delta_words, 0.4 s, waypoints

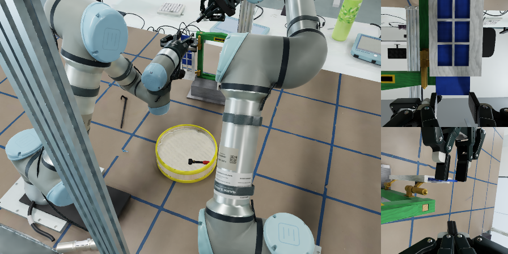R 35 606 1135, -69 71 14, -69 -71 14, 0. L -17 638 1070, 31 8 95, -95 2 31, 47. Camera 928, 0 73 68, 100 0 0

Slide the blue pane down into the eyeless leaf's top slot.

R away 1 tipaway 0 close 1 L left 1 down 21 near 1 tipaway 0 close 40
